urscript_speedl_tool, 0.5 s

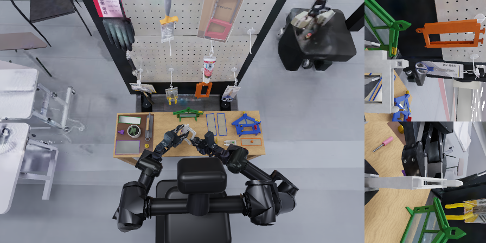R 64 1169 272, -68 52 52, 70 23 68, 12. L 16 1116 326, 70 23 67, 70 -4 -71, 40. Camera 1354, 0 95 32, 100 0 0

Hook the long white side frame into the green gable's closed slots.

speedl(in_tool([-0.001, 0.000, 0.000, 0.00, 0.00, 0.00]), a=5) # right
rq_move(255) # right
speedl(in_tool([0.002, 0.001, -0.021, 0.00, 0.00, 0.00]), a=5) # left
rq_move(152) # left
